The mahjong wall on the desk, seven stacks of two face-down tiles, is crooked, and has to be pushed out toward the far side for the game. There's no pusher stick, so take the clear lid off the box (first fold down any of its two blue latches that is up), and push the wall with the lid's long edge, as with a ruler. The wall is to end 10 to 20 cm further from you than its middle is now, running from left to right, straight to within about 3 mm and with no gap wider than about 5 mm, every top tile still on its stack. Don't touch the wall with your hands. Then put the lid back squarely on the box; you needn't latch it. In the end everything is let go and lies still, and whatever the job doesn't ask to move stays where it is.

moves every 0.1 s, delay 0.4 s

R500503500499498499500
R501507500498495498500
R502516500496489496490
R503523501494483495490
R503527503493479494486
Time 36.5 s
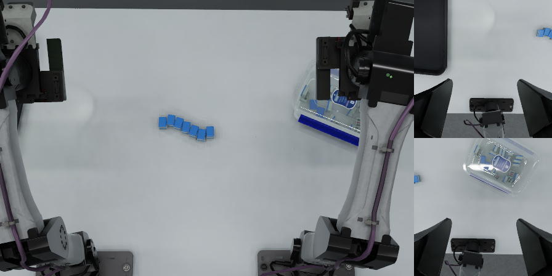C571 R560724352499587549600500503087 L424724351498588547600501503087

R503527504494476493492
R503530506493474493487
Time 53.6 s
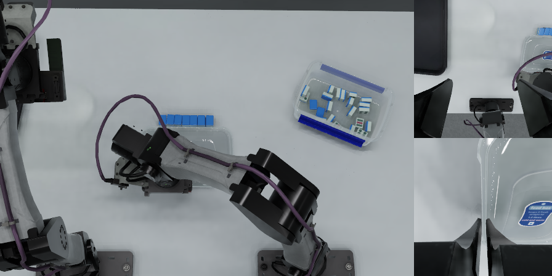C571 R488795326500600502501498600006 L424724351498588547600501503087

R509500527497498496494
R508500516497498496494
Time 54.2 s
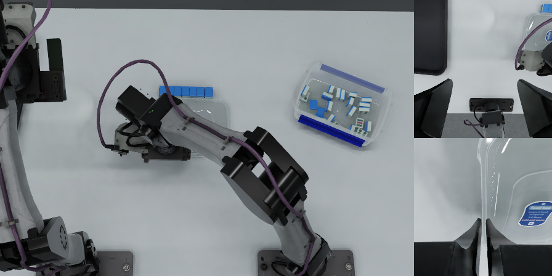C571 R487795344498600504503496600006 L424724351498588547600501503087

R508501503496499497494
R508501501496499496494
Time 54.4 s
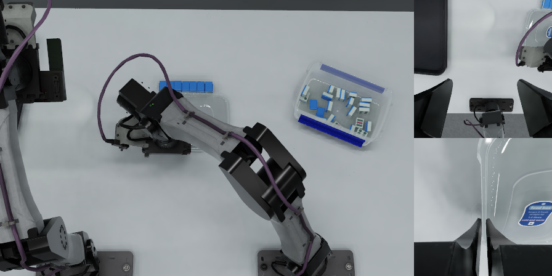C571 R487795347498600504501497600006 L424724351498588547600501503087

R507500501496499497494
R506501502496499497494
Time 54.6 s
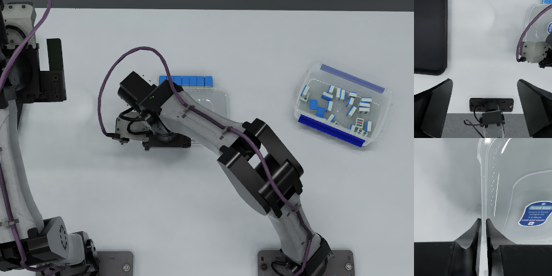C571 R487795350498600504502496600006 L424724351498588547600501503087

R507501500496499497494
R506501499496499497494
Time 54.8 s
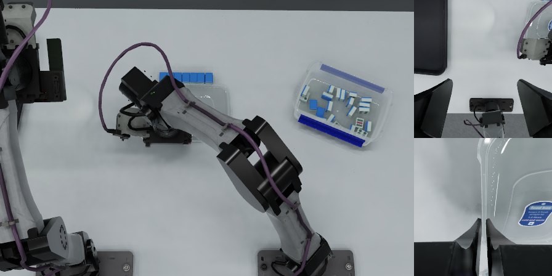C571 R488795351498600504501496600006 L424724351498588547600501503087

R506501498496499497494
R506501497496499497494
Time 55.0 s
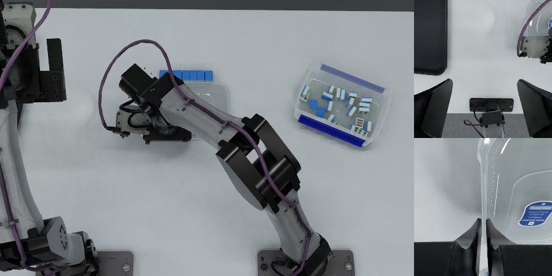C571 R488795353498600504501496600006 L424724351498588547600501503087

R506501495496500497494
R507501493496500497494
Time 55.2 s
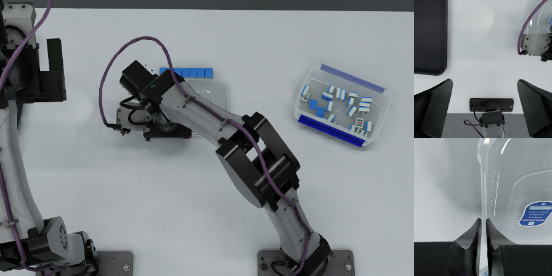C571 R488795354498600504501496600006 L424724351498588547600501503087

R506501492496500497494
R506501492496500497494
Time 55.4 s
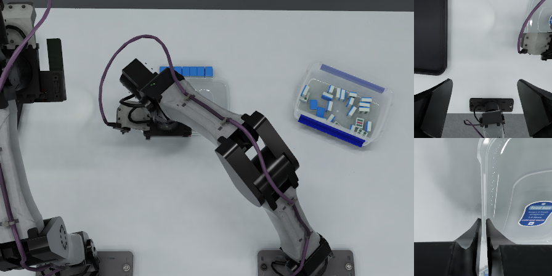C571 R487795355499600504500496600006 L424724351498588547600501503087

R506501492496500497494
R506501492496500497494
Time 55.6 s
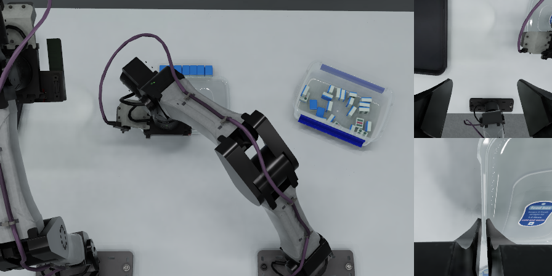C571 R487795355499600504500496600006 L424724351498588547600501503087

R506501492496500497494
R506501493497500497494
R504501495
R502501497
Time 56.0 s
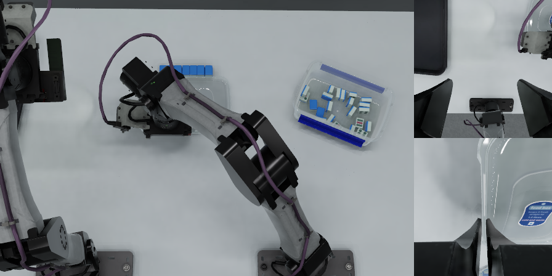C571 R488795355499600503500497600006 L424724351498588547600501503087

R501501498
R501501498
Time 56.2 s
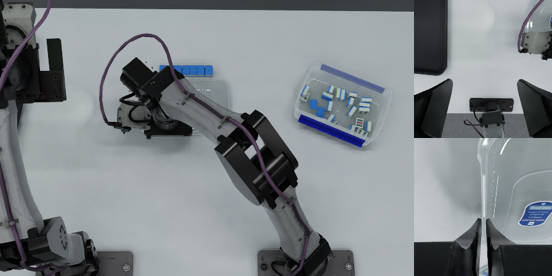C571 R489795354500600502500498600006 L424724351498588547600501503087

R501500498
R501500498
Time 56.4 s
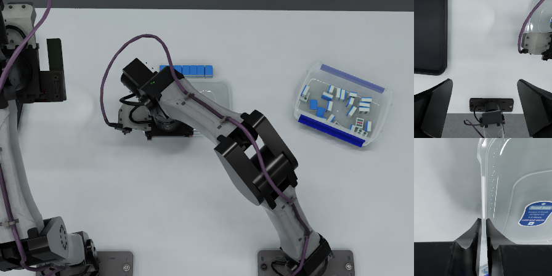C571 R489795354501600501500499600006 L424724351498588547600501503087

hold
R501500498
R501500498
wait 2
R500498490
R500497482
R501481478
R501462477
R503438482
R505421488502502502494
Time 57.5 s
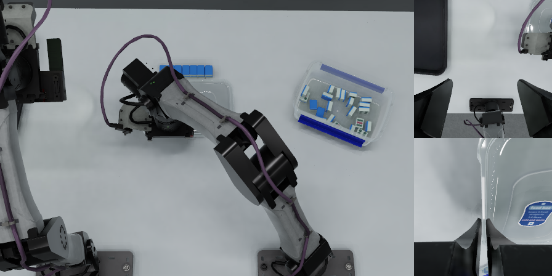C571 R489796353502600500500500600007 L424724351498588547600501503087

R517429495503505503494
R533445495503507502494
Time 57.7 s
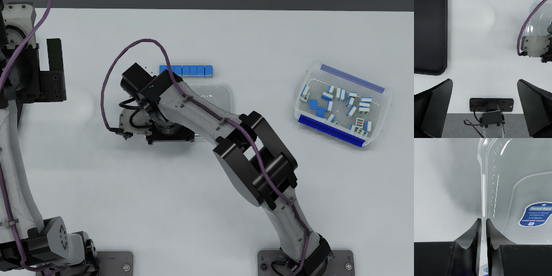C571 R489794350503600499499501600006 L424724351498588547600501503087

R547463491501508500494
R539478493500506499494
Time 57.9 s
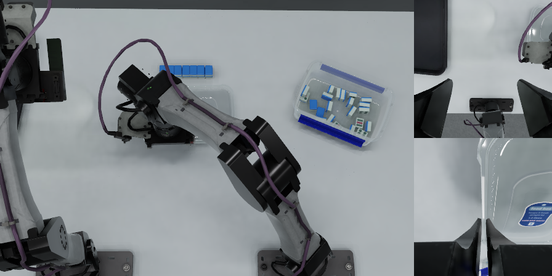C571 R489785348503600499499501600006 L424724351498588547600501503087

R539488495500505499494
R539493497501504499494
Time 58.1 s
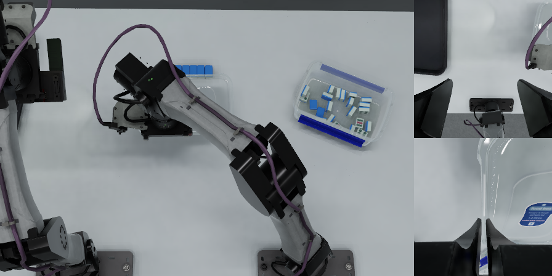C571 R491775349500600502500498600006 L424724351498588547600501503087

R546494498502505500494
R537491501504505501494
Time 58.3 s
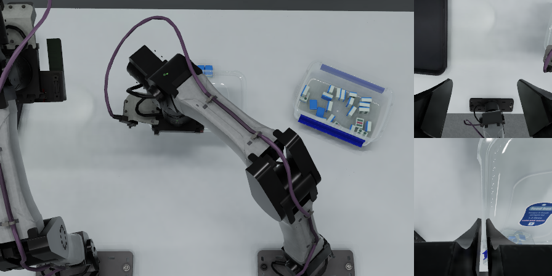C571 R498771349501600501507499600006 L424724351498588547600501503087

R536491503506504502494
R536492504506503502494
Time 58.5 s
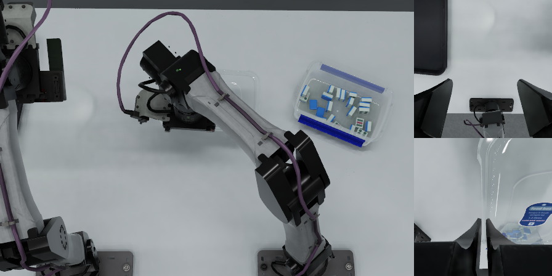C571 R502771348502600500508500600006 L424724351498588547600501503087

R542495504506504502494
R533494508507504502494
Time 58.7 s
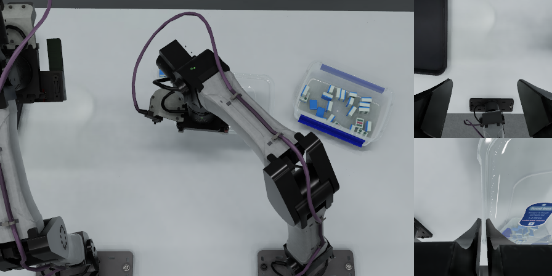C571 R511771348503600498514501599006 L424724351498588547600501503087

R532494509508503502494
R533495510508503502494
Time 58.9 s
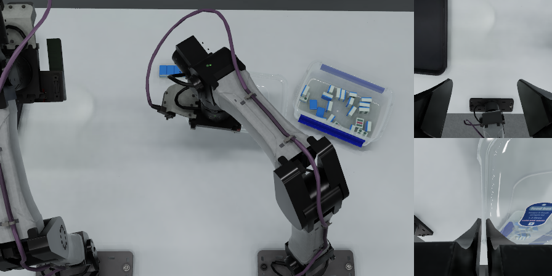C571 R516770347503600498515501599006 L424724351498588547600501503087

R540496509508504502494
R534495509508503502494
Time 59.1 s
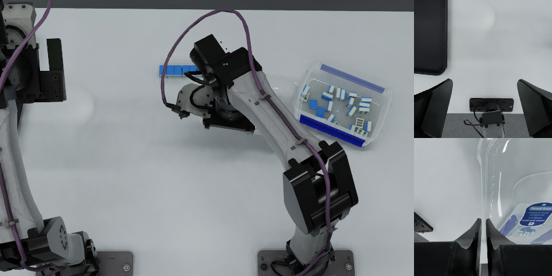C571 R522770347503600498519502598006 L424724351498588547600501503087

R533495509509502501494
R534495510509502501494
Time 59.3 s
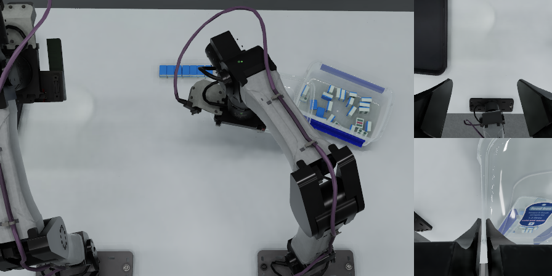C571 R528770348503600498522501598006 L424724351498588547600501503087

R540496510509503501494
R534495510508503501494
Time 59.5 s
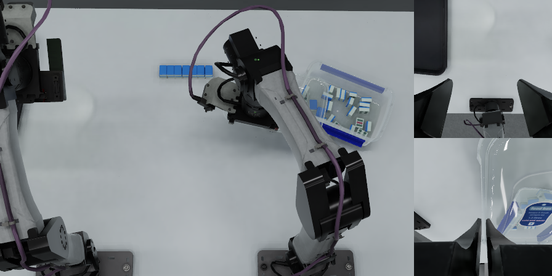C571 R536769349502600499527501596006 L424724351498588547600501503087

R533496509508502500494
R535496510508502500494
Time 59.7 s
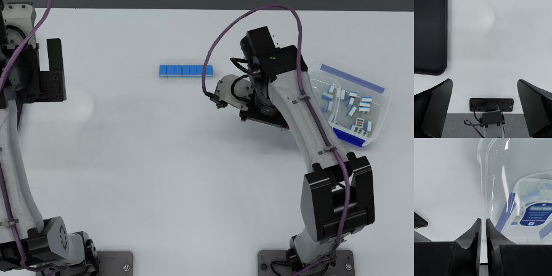C571 R540769349502600500528500596006 L424724351498588547600501503087

R538496509509503500494
R534495509509503500494
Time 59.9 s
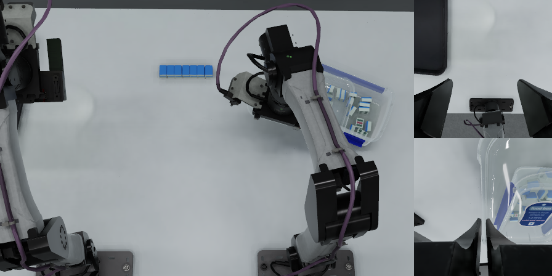C571 R548769350502600501533499594006 L424724351498588547600501503087

R527498509509501499494
R521500509508499499494
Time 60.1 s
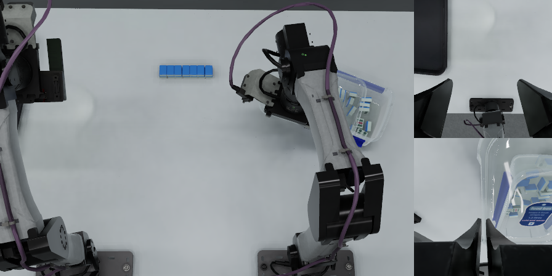C571 R552769350502600501534499594006 L424724351498588547600501503087

R519502509508500499494
R517502508508500499494
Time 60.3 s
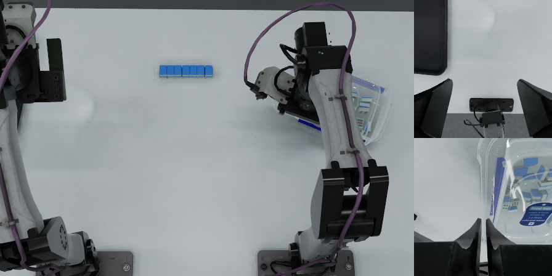C571 R559769351502600502539498592006 L424724351498588547600501503087

R514502509507500499494
R510501509507500500494
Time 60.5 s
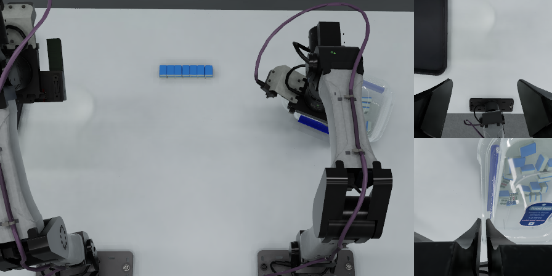C571 R562769351502600502539497592006 L424724351498588547600501503087

R507503509507500500494
R503506508507499500494
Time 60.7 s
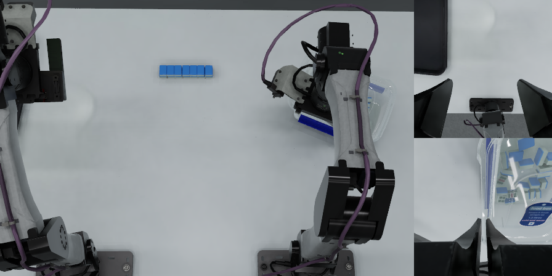C571 R565770351502600503540497591006 L424724351498588547600501503087

R501509507506499500494
R500509508506499500494
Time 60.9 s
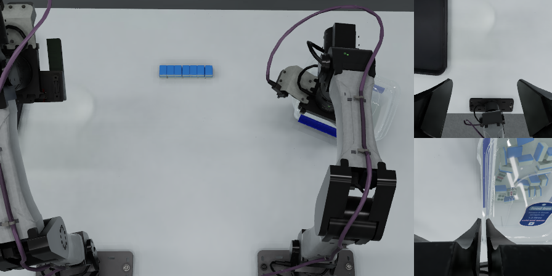C571 R567770351502600503541496591006 L424724351498588547600501503087

R500505509506499500494
R501503509507499500494
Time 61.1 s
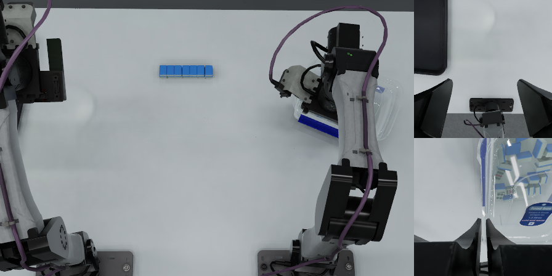C571 R568771352502600504541496591006 L424724351498588547600501503087

R500502508506500500494
R500502507506500500494
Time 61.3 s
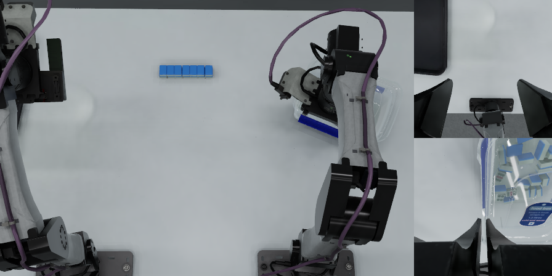C571 R568772351502600503541497591006 L424724351498588547600501503087

R500500507506500500494
R500500507506500500494
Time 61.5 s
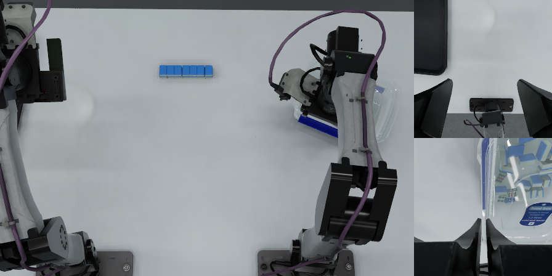C571 R568773351502600504540496591006 L424724351498588547600501503087

R500500507505500500494
R500500507505500500494
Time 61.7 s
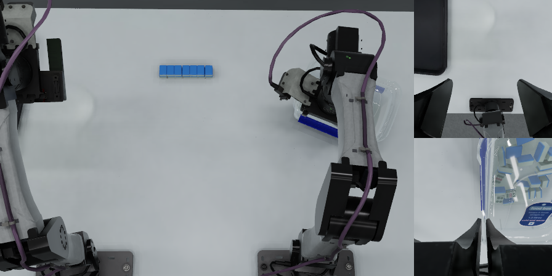C571 R568773352502600504540495591006 L424724351498588547600501503087

R500500507506500500494
R500500508506500500494
R500500507506500500494
R500500507506500500494
R500500507506500500494
R500500507505500500494
R500500506505500500494
R500500507505500500494
R500500507506500500494
R500500507506500500494
R500500507506500500494
R500500507506500500494
R500500507506500500494
R500499506505500500494
R500498506505500500494
R500498505505500500494
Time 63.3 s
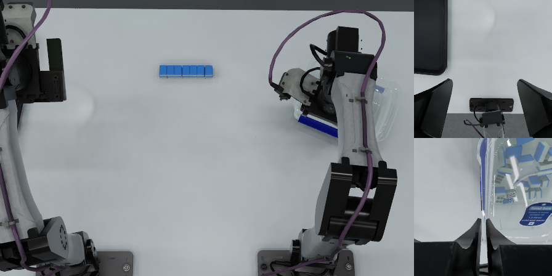C571 R568773352502600504540495591006 L424724351498588547600501503087

R500498505505500500494
R500498508505500500494
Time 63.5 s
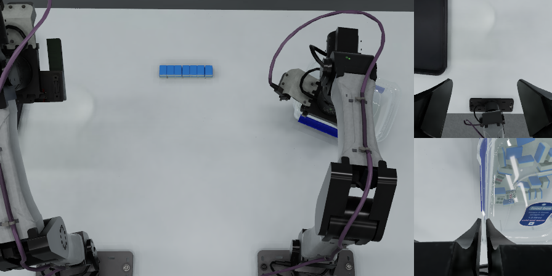C571 R568774352502600504540495591006 L424724351498588547600501503087

R500497510505500500494
R501497512505500500494
